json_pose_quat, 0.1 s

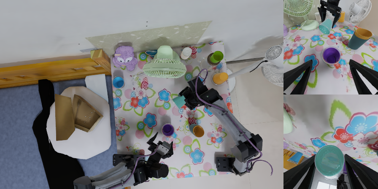R 374 -11 93, -5 38 -92, -78 -59 -20, 63. L 152 103 131, 74 -44 -52, -51 -86 -1, 89. Camera 329 162 1057, 7 7 -99, 1 -100 -7
{"right": {"position": [0.374, -0.011, 0.093], "rotation": [0.165, -0.886, 0.420, 0.106], "gripper": 0.063}, "left": {"position": [0.152, 0.103, 0.131], "rotation": [0.127, 0.838, -0.234, 0.476], "gripper": 0.089}}

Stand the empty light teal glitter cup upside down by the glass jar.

{"right": {"position": [0.400, -0.024, 0.098], "rotation": [0.147, -0.927, 0.345, -0.014], "gripper": 0.061}, "left": {"rotation": [0.126, 0.839, -0.235, 0.475]}}
